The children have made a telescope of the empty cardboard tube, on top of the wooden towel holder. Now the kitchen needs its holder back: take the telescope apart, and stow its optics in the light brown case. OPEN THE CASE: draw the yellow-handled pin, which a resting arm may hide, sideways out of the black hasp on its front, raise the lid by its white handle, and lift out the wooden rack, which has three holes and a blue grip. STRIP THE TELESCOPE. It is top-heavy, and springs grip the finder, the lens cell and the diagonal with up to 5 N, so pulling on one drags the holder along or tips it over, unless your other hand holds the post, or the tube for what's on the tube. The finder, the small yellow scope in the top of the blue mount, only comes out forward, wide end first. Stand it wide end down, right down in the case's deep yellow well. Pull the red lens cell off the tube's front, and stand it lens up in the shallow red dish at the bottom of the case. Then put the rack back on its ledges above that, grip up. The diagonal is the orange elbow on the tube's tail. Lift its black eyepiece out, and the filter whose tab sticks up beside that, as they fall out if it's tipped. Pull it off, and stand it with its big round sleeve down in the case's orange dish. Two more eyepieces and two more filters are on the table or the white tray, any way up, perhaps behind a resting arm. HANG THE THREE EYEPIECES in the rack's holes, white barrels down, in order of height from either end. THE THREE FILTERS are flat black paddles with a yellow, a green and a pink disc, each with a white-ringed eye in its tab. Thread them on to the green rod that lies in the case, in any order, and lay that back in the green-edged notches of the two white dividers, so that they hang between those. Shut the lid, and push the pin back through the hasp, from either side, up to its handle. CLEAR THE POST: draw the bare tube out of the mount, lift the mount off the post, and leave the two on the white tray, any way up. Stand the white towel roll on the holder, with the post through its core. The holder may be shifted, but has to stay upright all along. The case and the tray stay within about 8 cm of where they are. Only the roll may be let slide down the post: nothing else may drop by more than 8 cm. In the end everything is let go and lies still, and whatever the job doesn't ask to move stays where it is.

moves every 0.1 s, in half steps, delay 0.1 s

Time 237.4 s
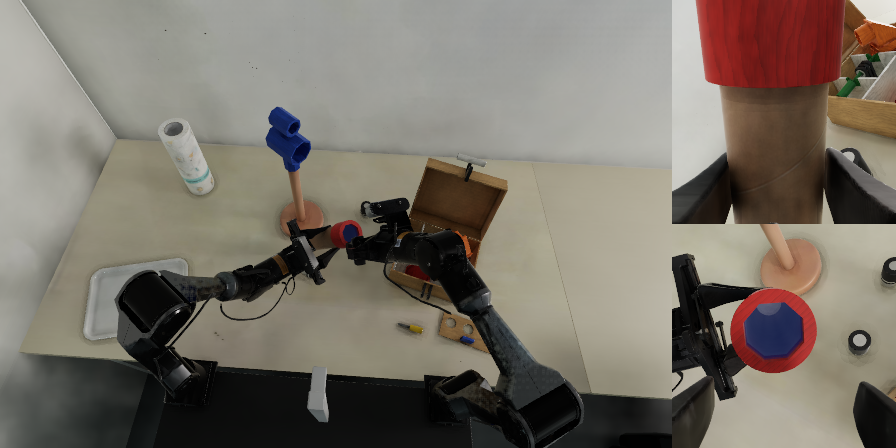C561 R520686345456579544589530535080 L502710361578520559542554427050

L529500484506510498490
L527500484506510498490
L525500484506510498490
L525500484506510496490
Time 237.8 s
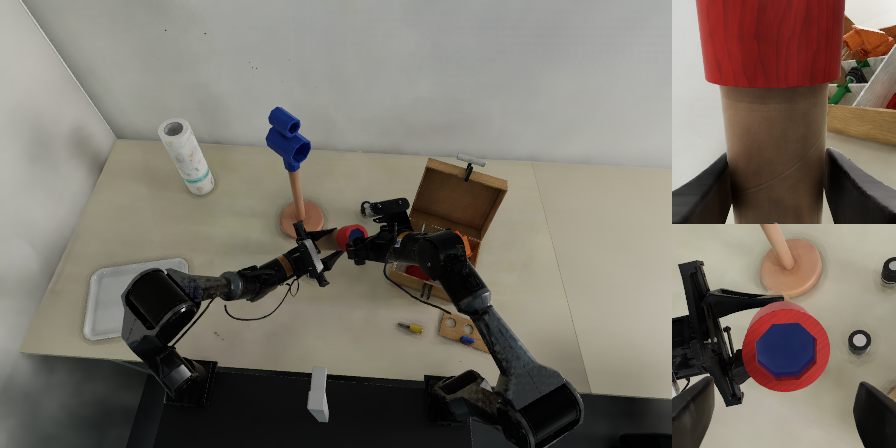C561 R520686345456579544589530535080 L506711360580519557538557427050

L523500485506510496490
L517498487504508496490
L511498489504506496490
L509498491502504496490
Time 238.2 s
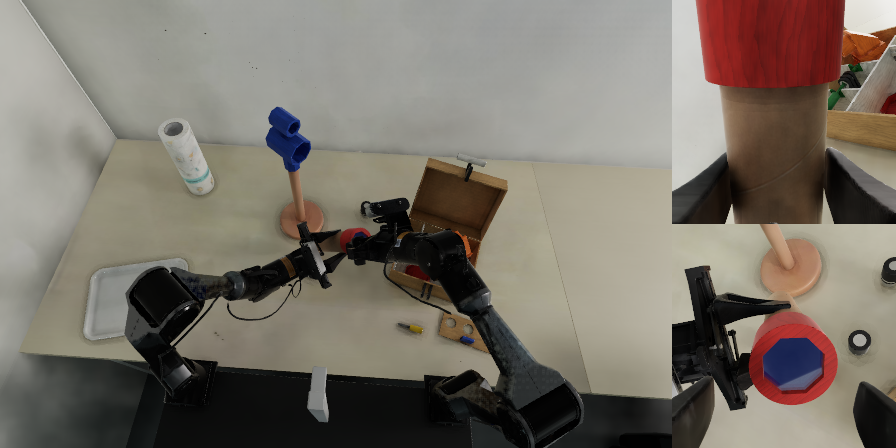C561 R520686345456579544589530535080 L508711359582518555536558427050

L509498491502504496490
L509498491
L508498494
L504498496
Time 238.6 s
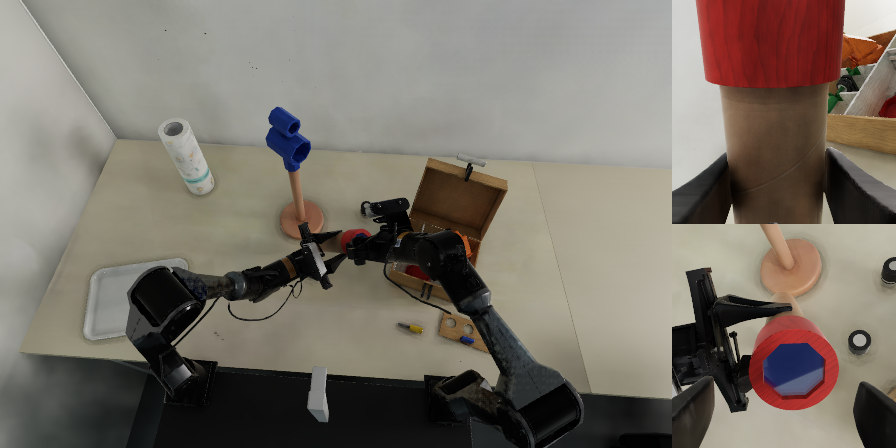C561 R520686345456579544589530535080 L508711358582517554536558427050

hold
hold
hold
hold
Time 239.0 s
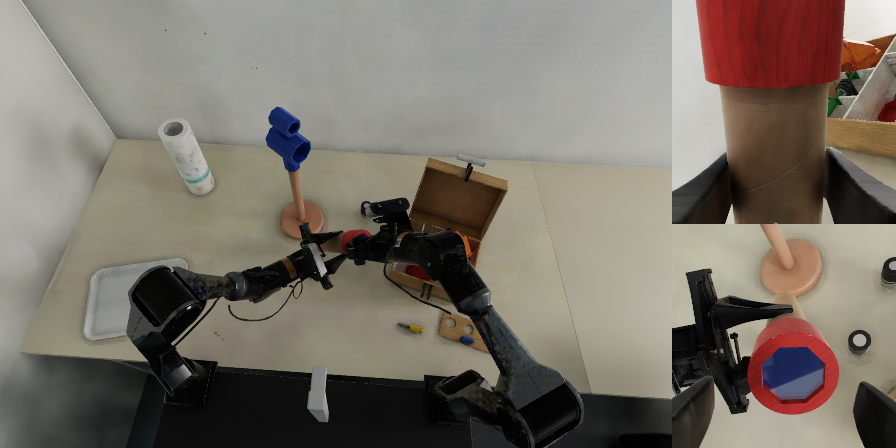C561 R520686345456579544589530535080 L509710358583516553536558427050

R493522512502500504500
R486544527502498508500
R478548533504498506500
R472542534504498504500
R477524521
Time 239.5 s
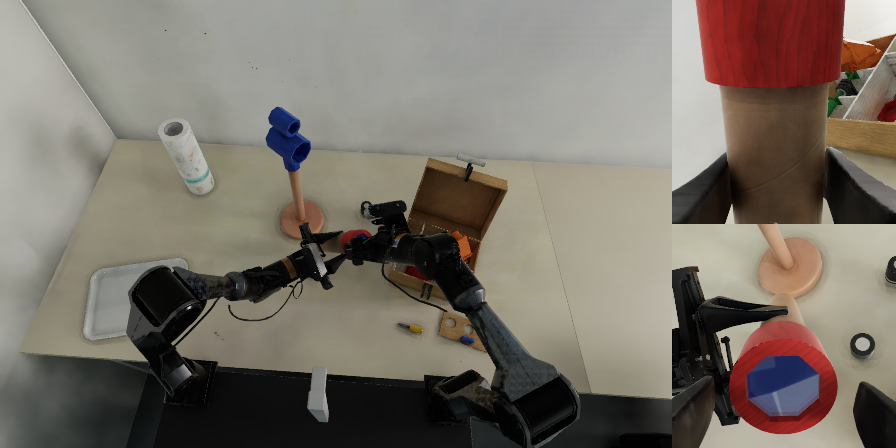C561 R519692348455578544588531535080 L509710358583516553536558427050

R485512511
R488504507500498502491
R490502505500498502491
R490502505500498502495
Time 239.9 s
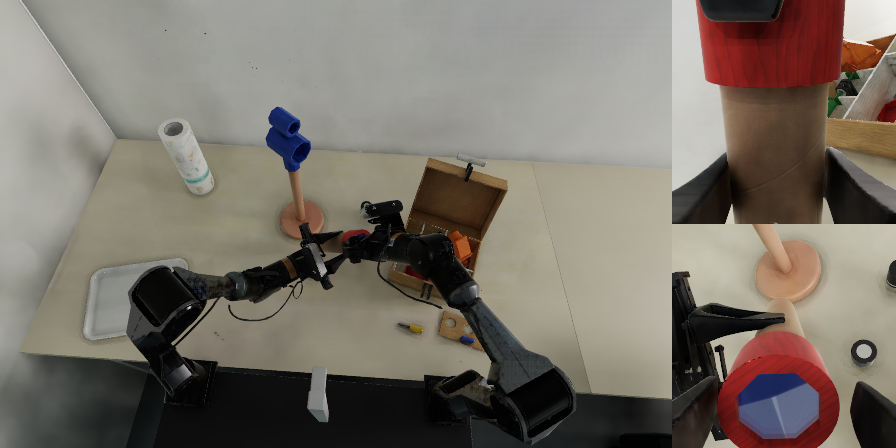C561 R518694350455577545588531535074 L509710358583516553536558427050

R490502505
R492500504
R494498502
R496498502502500502460
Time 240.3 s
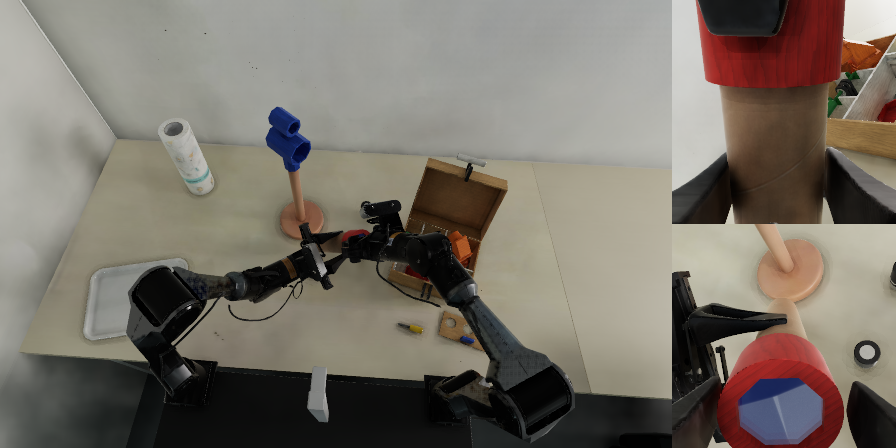C561 R517695350454577544588532535072 L509710358583516553536558427050

R498498502502500500460
R502498502500500500460
R502498502500500500460
R502498502500500500460
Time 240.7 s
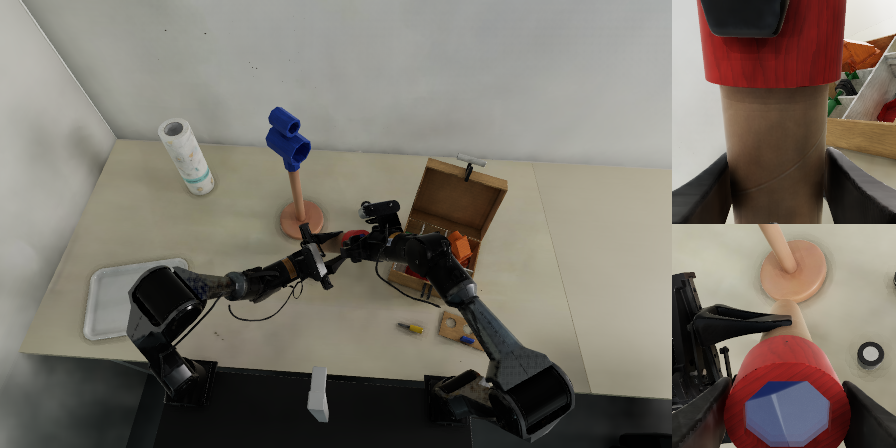C561 R517695350454577544588532536060 L509710358583516553536558427050

hold
hold
R508490496
R511480489
R517472485
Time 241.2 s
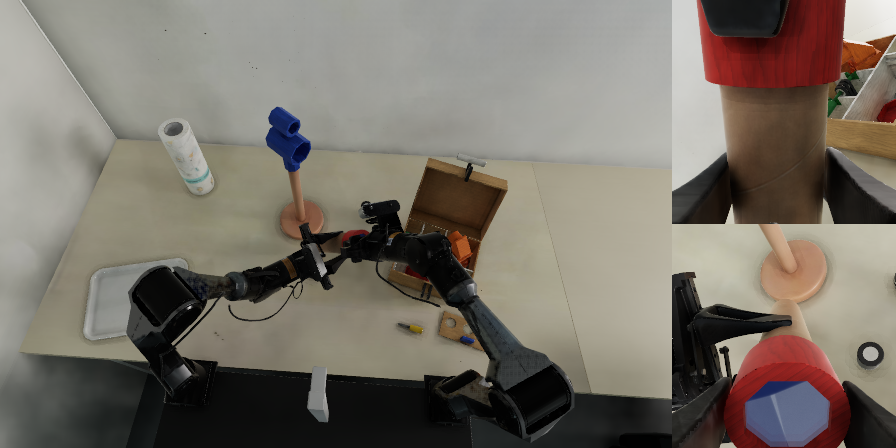C561 R517695350454577544588532536060 L509710358583516553536558427050

R521464483
R525458482 L498504502
R525454480 L496506504
R529450478 L494506504
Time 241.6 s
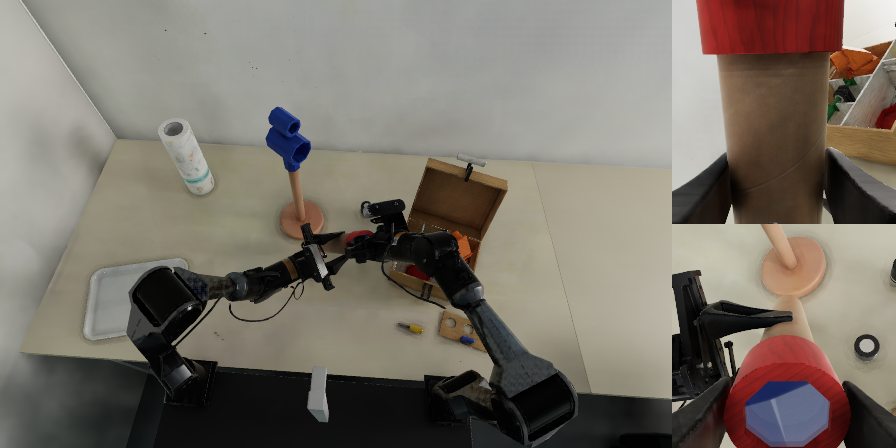C561 R519691348454578543588533535060 L510709357584515552535558427050

R531446476 L494508504
R521464481 L498506500
R511482485
R503492490
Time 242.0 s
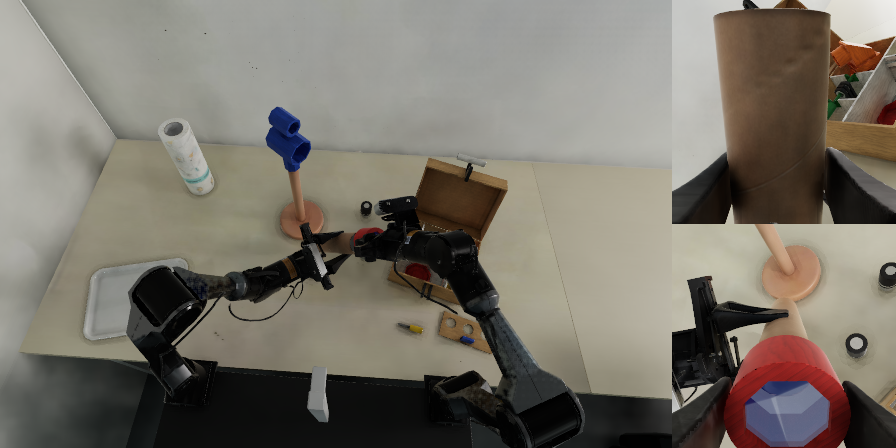C561 R523684346454577544588533535060 L509710358583516553536558427050

R503494492
R503494492
R502494494
R502496494
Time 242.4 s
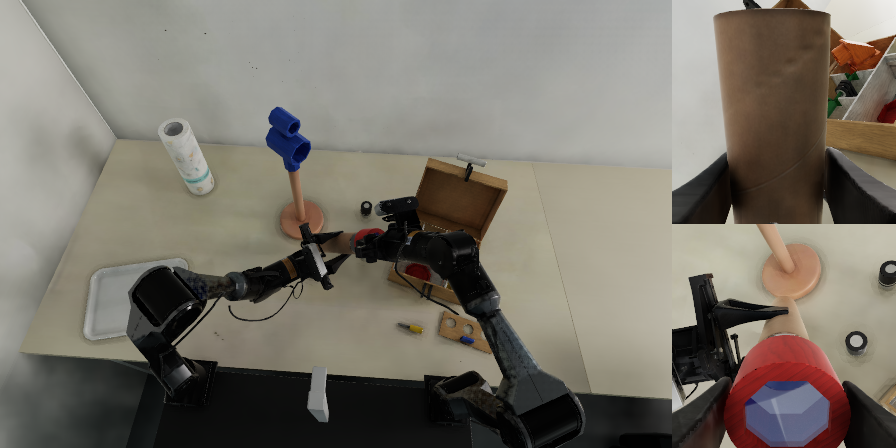C561 R523684345454577544588533535060 L509710358583516553536558427050

R502498496
hold
hold
hold
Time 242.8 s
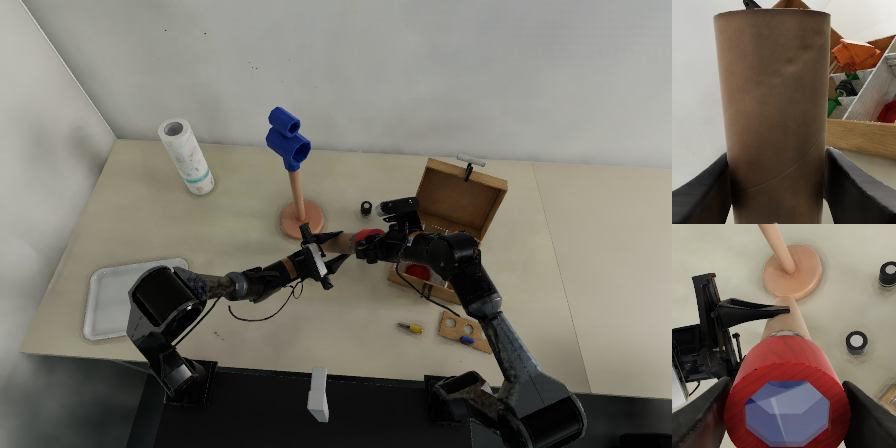C561 R523683345453577544588533536060 L509710358583516553536558427050

hold
R524518503494506494490 L474510502499496510490
R546536505485514489490 L446522505497490522490
R564550504479518485490 L426528505498488530490
R570560502473522484490 L416528503498488532490
R566560500473520486490 L422524501498488528490
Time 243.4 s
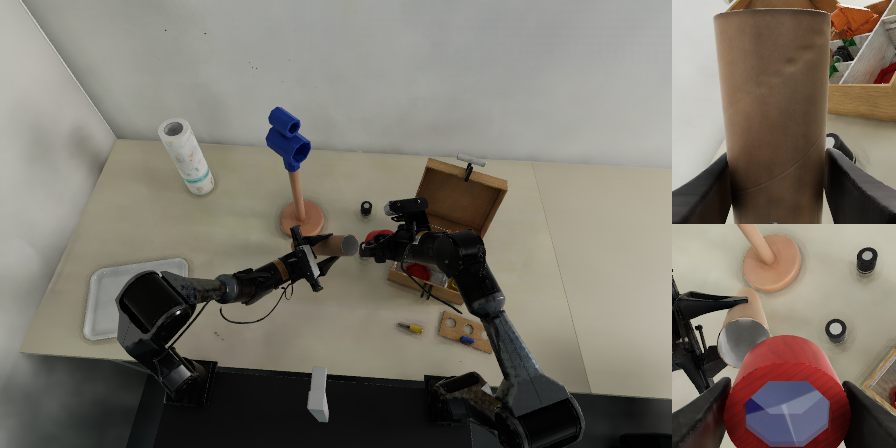C561 R530686345460581543591530528060 L501715358578527557532560427050

R560560500473522486490 L424526501498488530490
R556562503473522486490 L422526503498488530490
R550560503473520488490 L424526505498488528490
R549562507473522488490 L423524515498486528490
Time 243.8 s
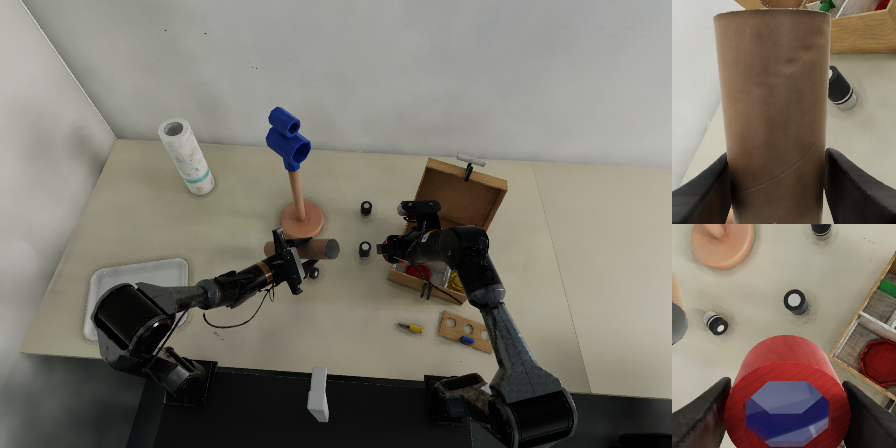C561 R540694346471589536596526514060 L487720358568541561527564428050

R545564509473522486490 L423524523498486530490
R541560508475522486490 L427522527500486528490
R539560510477522485490 L428520533498486528490
R537560514477522485490 L426518539498486528490
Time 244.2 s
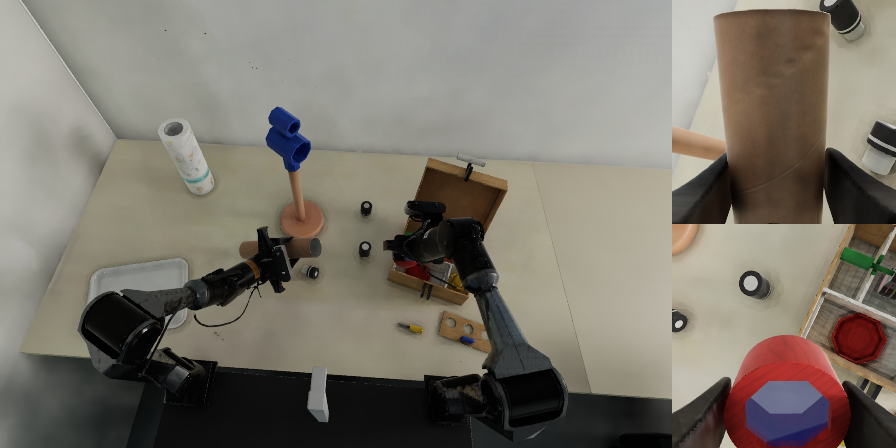C561 R546702347481594527598520501060 L475725361555553565522566428050

R537560514477522483490 L427516545498484526490
R537560516479522483490 L427510547498484526490
R537556516481522483490 L425510547496486526490
R537556514481522481490 L421516545493484524490
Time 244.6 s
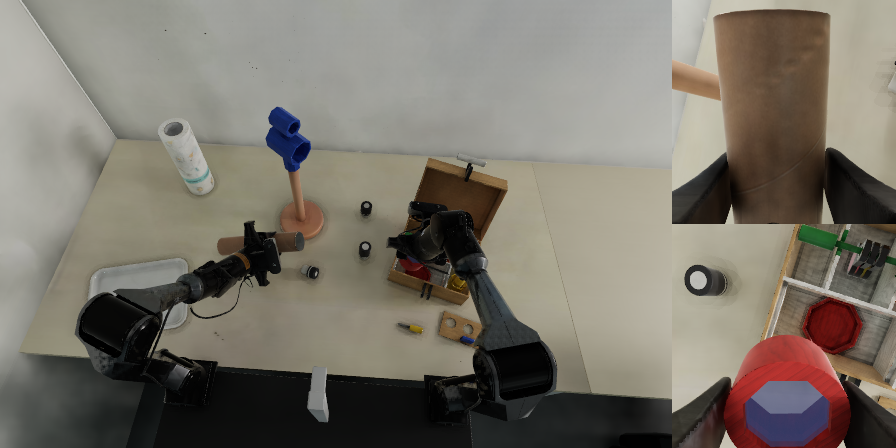C561 R552712349492598517599511488060 L462728367540562568518567428050

R527538510487516487490 L446512531495490518490
R527538508487516487490 L445512525493490518490
R529542508487518485490 L434512528491488521490
R535552510483520481490 L418514531489484523490
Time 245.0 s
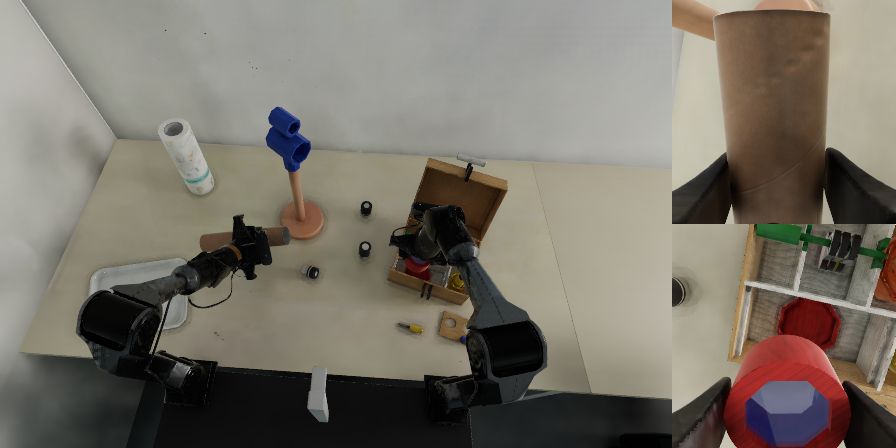C561 R556718351500599511598502479060 L452731371528569567516566426050

R528540506487516485490 L439510524491488517490
R524532505489512487490 L437510518489490517490
R520528503491510489490 L429510516487488517490
R520530503491510489490 L415512517485486519490
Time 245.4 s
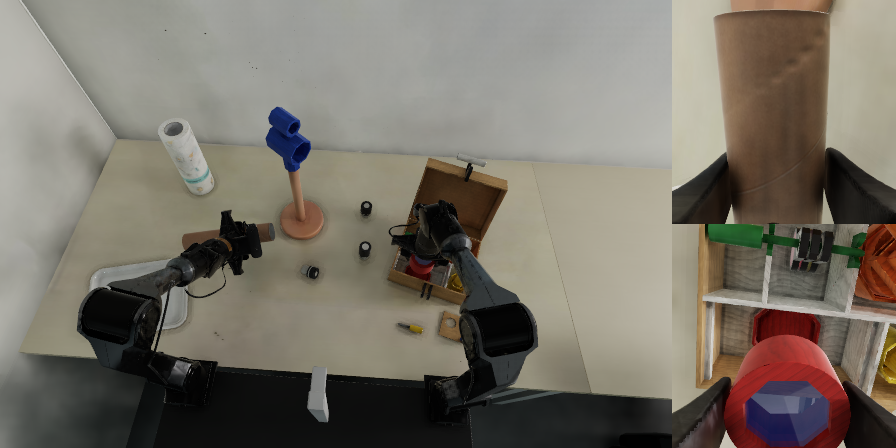C561 R560724353508600505596493471060 L441733374516575564515563423050

R516524501491508491490 L437508514489490515490
R512516499496506494490 L434508508487492515490
R506508500 L424508505485490517490
R506506498 L412510503481488517490
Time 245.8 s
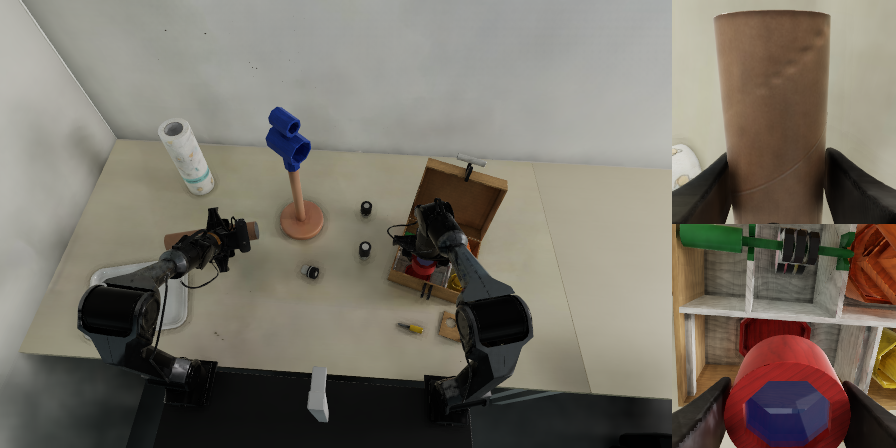C561 R562727353512599502594489469060 L430735375504581559514558420050

R506506498 L434506502487490513490
R506506498 L436506496485490511490
R504506498 L427506490483488513490
R502506498 L411506487479488515490
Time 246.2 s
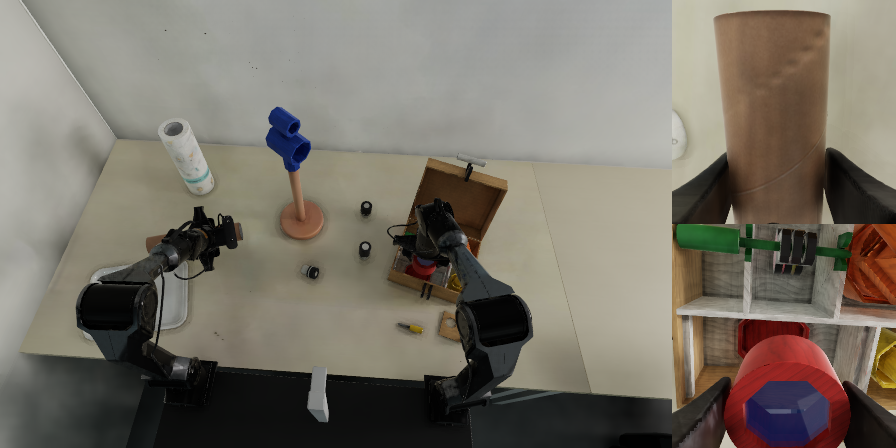C561 R562727353513599502594489468060 L418737375495586551516552416050

R502504498 L433504492485492511490
L435504486481494511490
L429504478479492509490
L416504471475488510490
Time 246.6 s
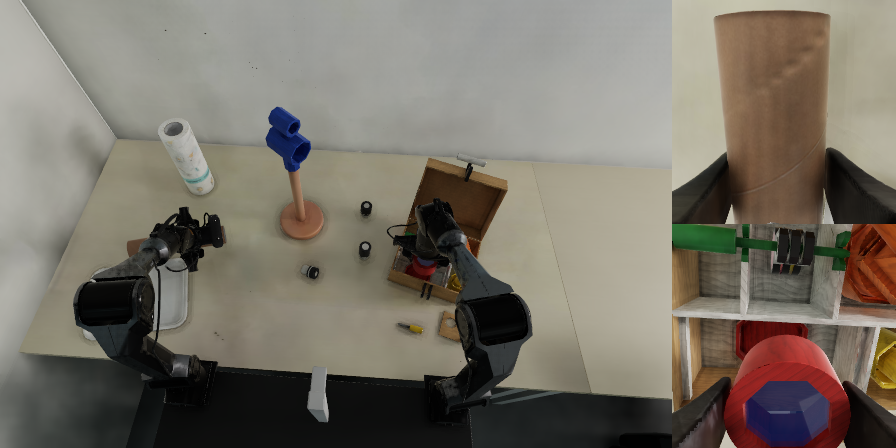C561 R562727353513599501594488468060 L407738372487590542517544412050

L437502478480490505490
L440502472478492503490
L436502464476492501490
L427502454470492500490
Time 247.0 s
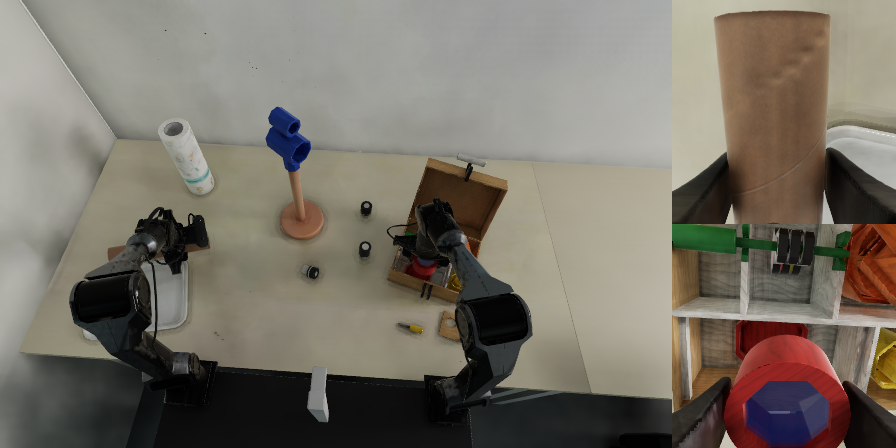C561 R562727353513599501594488468060 L396738368483594530521533408050

L428500444467492492490
L434498438465494486490
L453498447471498486490
L469498450474502476490
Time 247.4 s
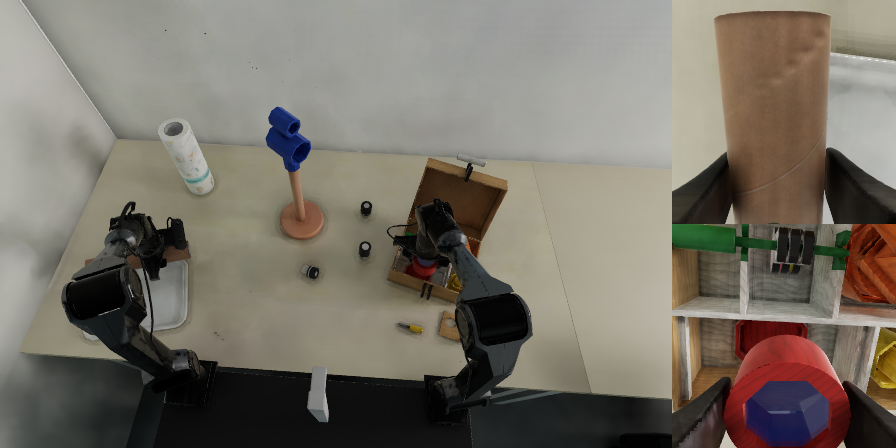C561 R562727353513599501594488468060 L384738359485598513526517405050

L477498451478506467490
L488514465484506473490
L495528478491504483490
L499534490496502492490
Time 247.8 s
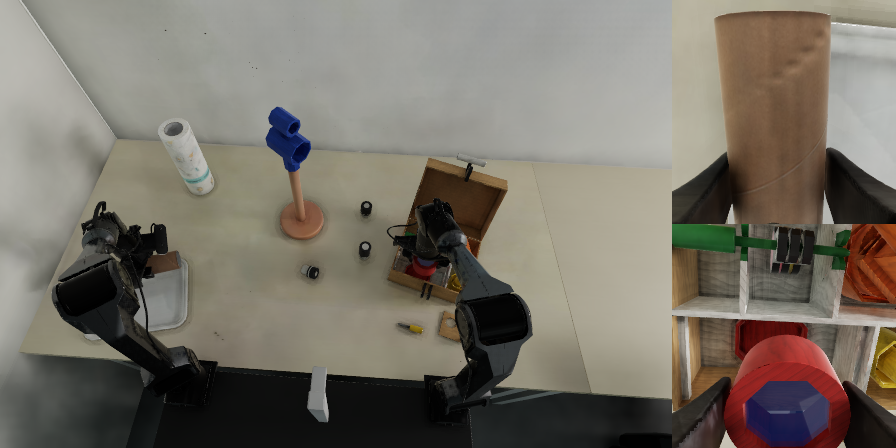C561 R562728353513599501594488468060 L381740353500600503526503404050

L500530496
L498526496498502496490
L496520498
L496520498
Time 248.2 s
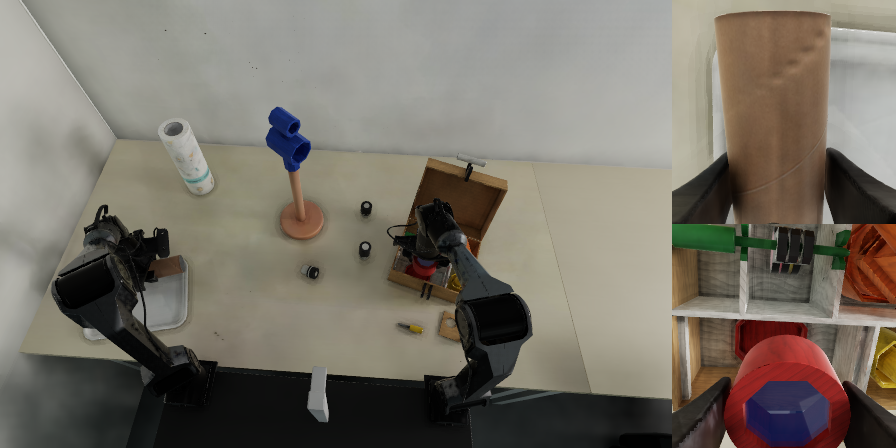C561 R562728353513599501594488468060 L381744352503600501525500403050

L496520498
L498520498
L498520496
L498514496
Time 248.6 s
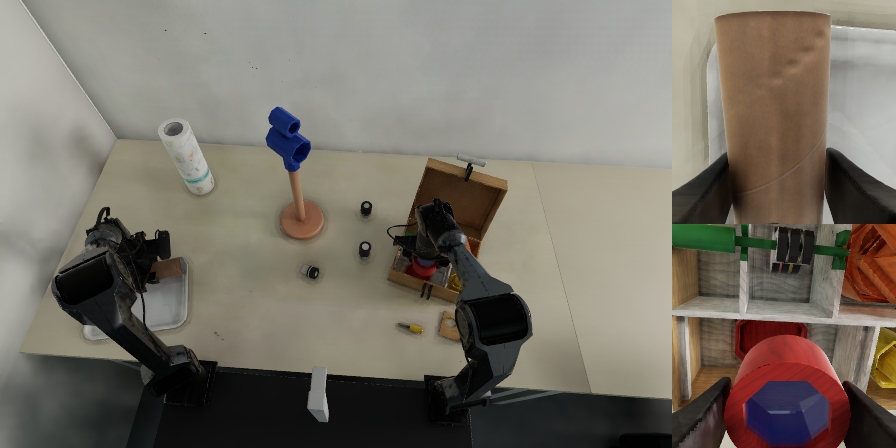C561 R562728353513599501594488468060 L381747352504600501525500403050

L498510498
L498510496
L498508496
L498508496
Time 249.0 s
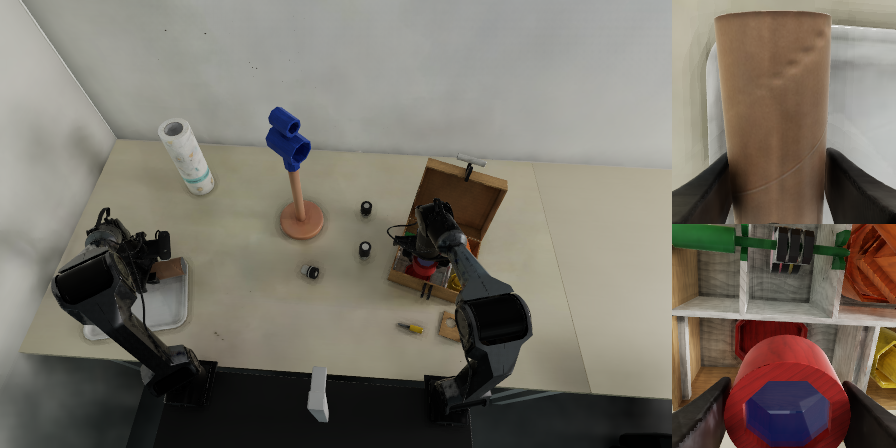C561 R562728353513599501594488468060 L381747352504600501524500403050

L498508496
L498508496
L498508496
L498506498
L498504498
L500502498
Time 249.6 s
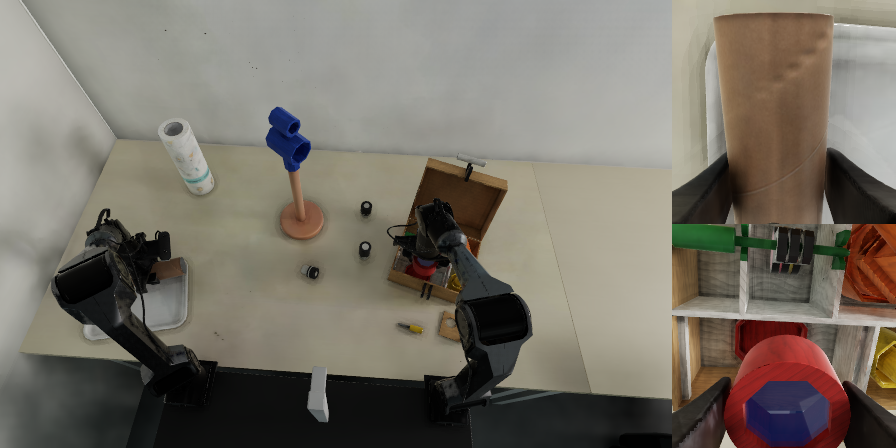C561 R562728353513599501594488468060 L381748352504600501525500403050

hold
hold
R500520500 L500502498500500500517
R500542498498500500490 L500502498500500500517
R500562500 L500502498500500500514
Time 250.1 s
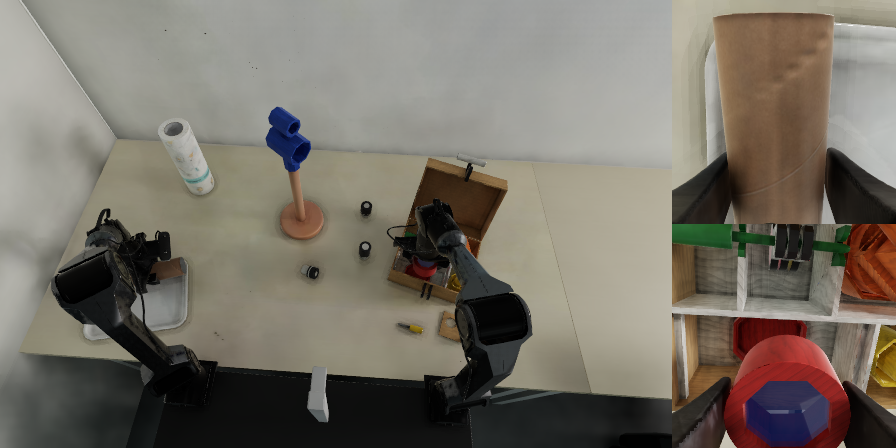C561 R562729352513599499594487468060 L381749351504600501525500403058

R498570506 L498492502
R496570506 L496460504
R496568502 L496436504
R496538504 L496438504
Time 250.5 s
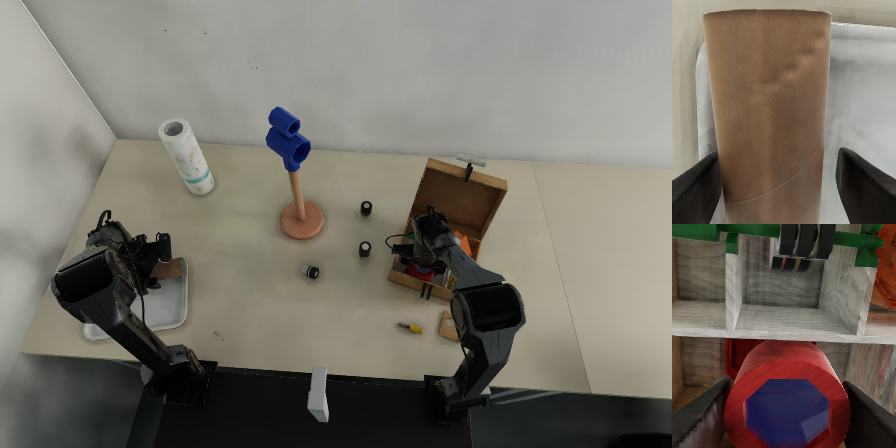C561 R563740353513599499594487468060 L381748351504600501525500403065

R496524504 L496438502
R496518504 L498442498
R496518504 L500444498
R496512502 L500460500
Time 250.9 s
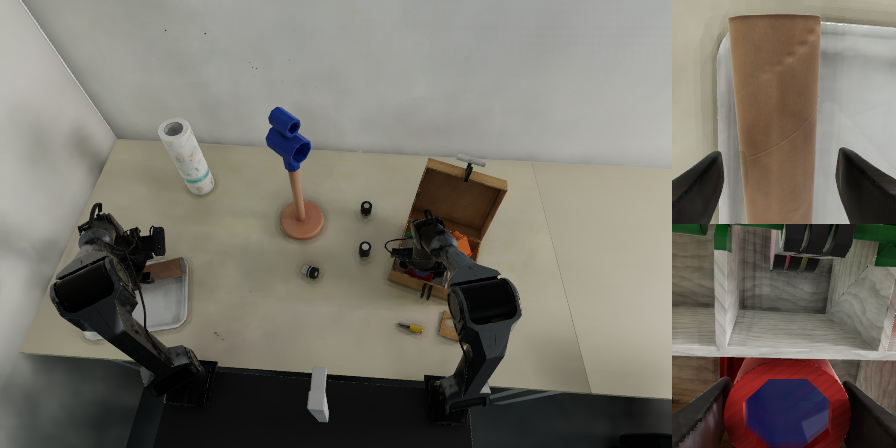C561 R563744352514599499594487468060 L380740351503600501525500403065

R496506502 L500474500
R496502502 L500482500
R494502502 L500484500
R490502505 L500484502
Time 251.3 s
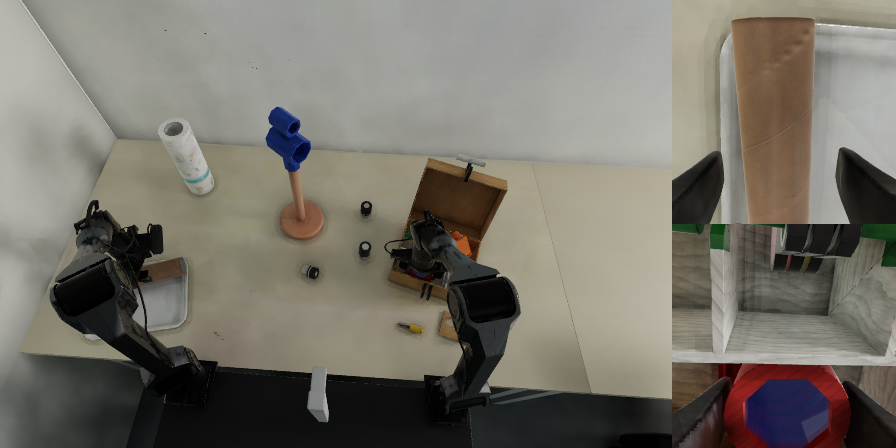C561 R563745352514599499594487468060 L380738351504600501524500403065

R488502507 L500484502
R486500507 L500488502
R484498507 L500492500
R487500509
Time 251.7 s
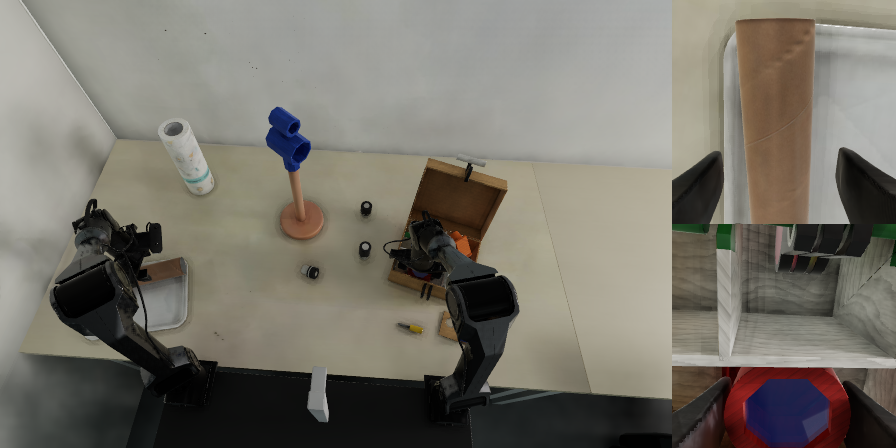C561 R562746353514599499594487467060 L380736351503600501525501403065

R491504509
R492506506
R492508506
R496512504504500508490
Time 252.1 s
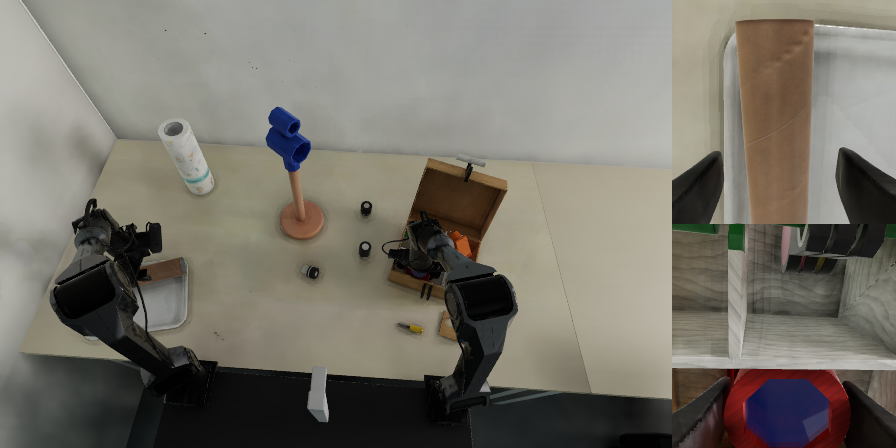C561 R562746353514599499594487467060 L380736351503600501525500403065

R500514504507500516490
R502516500507498522490
R504512496505498522490
R502506498505498514490
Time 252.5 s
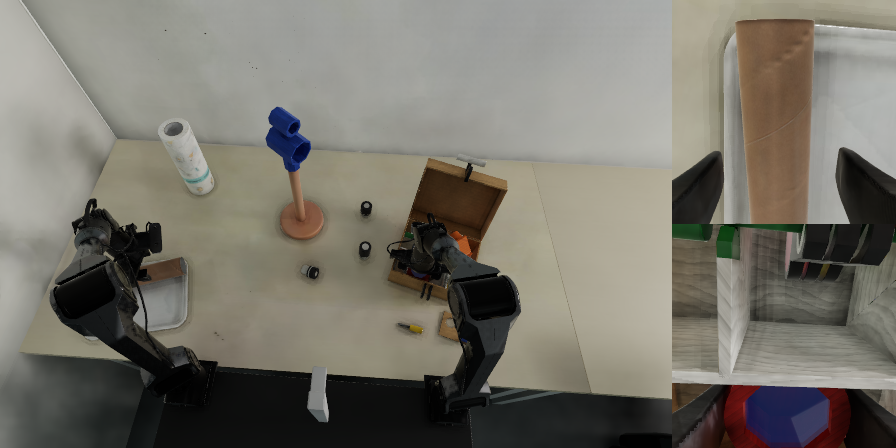C561 R562748354506600503594495467060 L380736351503600501525500403065

R500504498502500508490
R498504498
R498504498
R500504498
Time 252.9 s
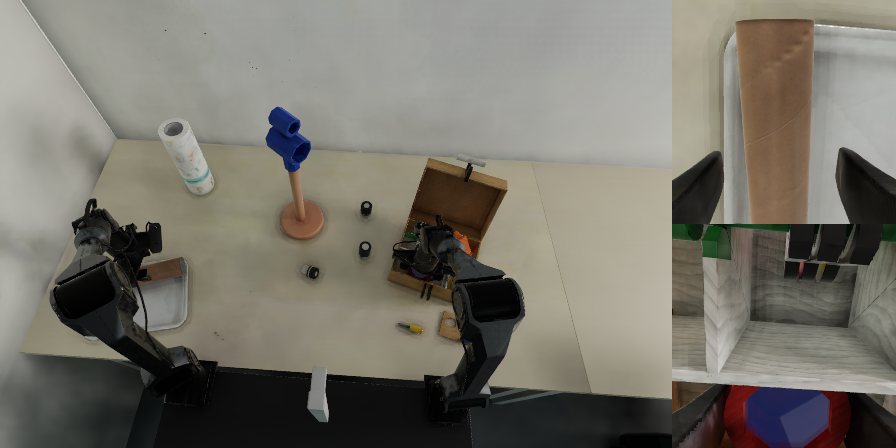C561 R562749353503600504594499467060 L380736351503600501525500403065

hold
hold
hold
hold
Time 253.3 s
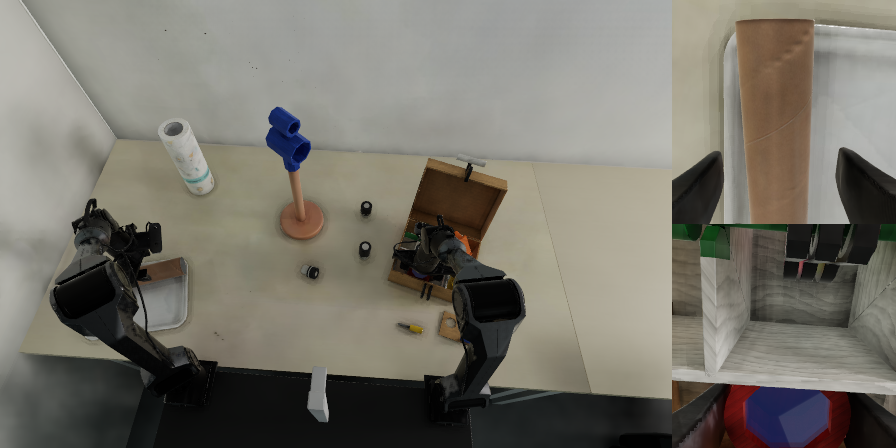C561 R562749353502600505594500467060 L380736351503600501525500403065

hold
R498502498500498500514 L519494523508496498490
R498502498500498500514 L539486546516494493490
R498502498500500500511 L541486548518494493495
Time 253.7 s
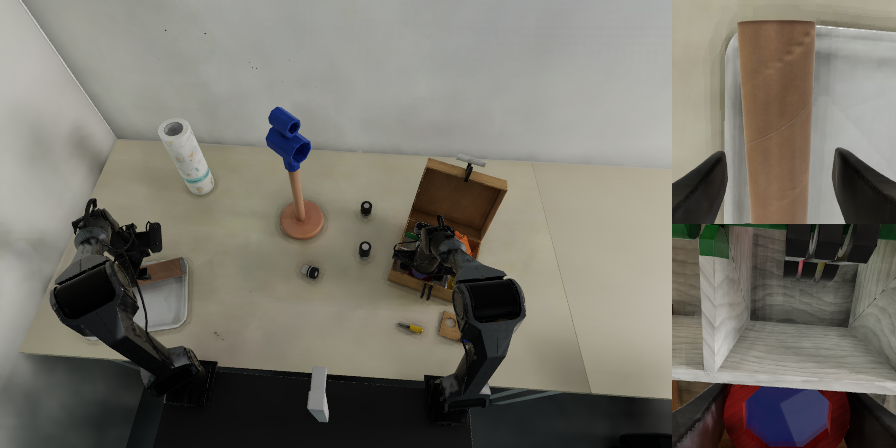C561 R562749353502600504595500467067 L381735352504600502526501403059

R498496504 L550482557521492491500
R498492506 L556478561523492491500
R498494506 L562474568525490488500
R498494506 L547480555519492491500
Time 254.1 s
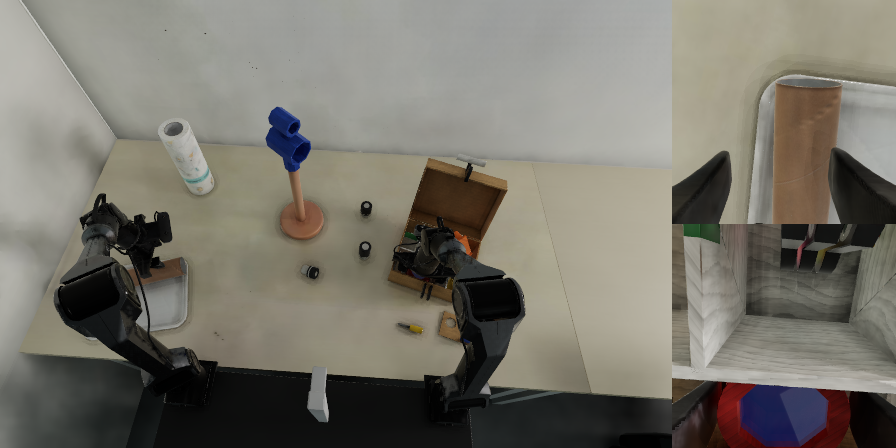C561 R562750352502600503595500468073 L389732359509599511530508405057

R498474506 L549476553519492489500
R498456504 L555472555521492489500
R498442502 L566468560525490486500
R500454498 L549476549519492489500
